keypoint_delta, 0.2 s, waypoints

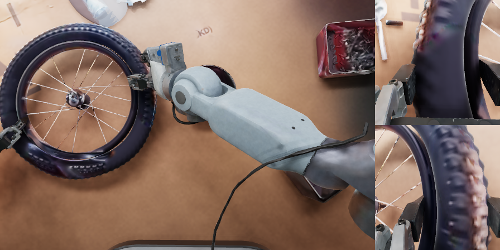R -140 768 212, -54 78 32, 83 43 36, 61. L -472 765 75, 9 73 67, 85 -41 34, 60. Camera 847, 0 100 9, 100 0 0

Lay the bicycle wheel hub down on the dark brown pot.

R485464506533519507466486477 L499472514474516485542485512
